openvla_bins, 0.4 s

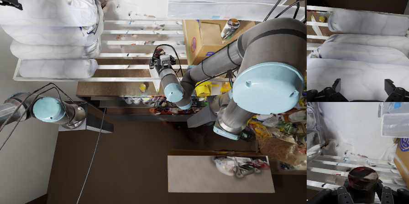R 32 -260 791, -18 -74 64, 98 -19 5, 53. L -578 -379 574, -3 -23 97, -100 7 -1, 88. Camera 1434, 0 -28 -96

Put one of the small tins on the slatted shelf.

147 96 113 128 131 139 36 128 128 128 128 128 128 255
